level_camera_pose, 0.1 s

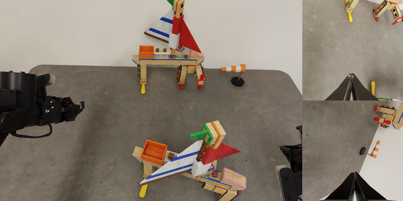R 341 455 233, -4 64 77, -30 -74 60, 0. L -197 454 349, 41 67 61, 90 -41 -15, 0. Camera 716, 1 76 65, 100 -1 0
R585614308496564577470426560000 L451614337541567561590459485000

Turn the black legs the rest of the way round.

R590615310502563578475425561000 L459611340550568554585451483000
